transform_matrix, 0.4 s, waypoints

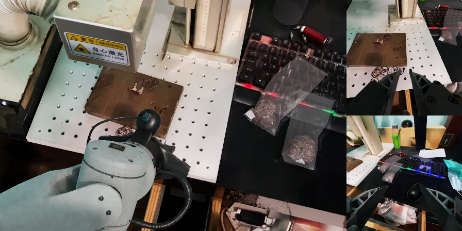R 355 -289 105, 77 25 -59, 28 -96 -5, 82. L 386 81 22, 57 -7 -82, -12 -99 0, 26. Camera 107 -13 769, 41 9 -91, 23 -97 0
right matrix: 0.580 0.276 0.767 0.355 0.127 -0.960 0.250 -0.289 0.805 -0.048 -0.591 0.105; gripper: 0.082
left matrix: 0.813 -0.116 0.570 0.386 -0.095 -0.993 -0.066 0.081 0.574 -0.001 -0.819 0.022; gripper: 0.026

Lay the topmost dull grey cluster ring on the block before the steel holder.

left matrix: 0.813 -0.116 0.571 0.383 -0.095 -0.993 -0.066 0.097 0.575 0.000 -0.818 0.022; gripper: 0.025
